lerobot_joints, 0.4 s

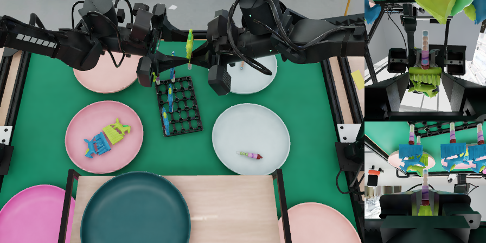R joints -30 91 57 2 -19 -12, 180 -43 174, 12 86 -49, -99 13 -1, 10. L joints 34 112 59 53 44 0, 183 -27 204, -18 -98 0, 98 -18 0, 54. Camera -220 -14 749, 39 -1 -92, -1 -100 0
{"right_j1.pos": -30.1, "right_j2.pos": 90.9, "right_j3.pos": 56.6, "right_j4.pos": 2.1, "right_j5.pos": -19.3, "right_j6.pos": -12.4, "right_grip.pos": 13, "left_j1.pos": 34.2, "left_j2.pos": 111.9, "left_j3.pos": 59.5, "left_j4.pos": 52.9, "left_j5.pos": 43.7, "left_j6.pos": 0.2, "left_grip.pos": 67}

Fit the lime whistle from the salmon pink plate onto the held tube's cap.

{"right_j1.pos": -30.0, "right_j2.pos": 90.7, "right_j3.pos": 56.5, "right_j4.pos": 2.5, "right_j5.pos": -19.2, "right_j6.pos": -12.2, "right_grip.pos": 0, "left_j1.pos": 34.4, "left_j2.pos": 112.0, "left_j3.pos": 59.5, "left_j4.pos": 52.8, "left_j5.pos": 43.9, "left_j6.pos": 0.2, "left_grip.pos": 86}
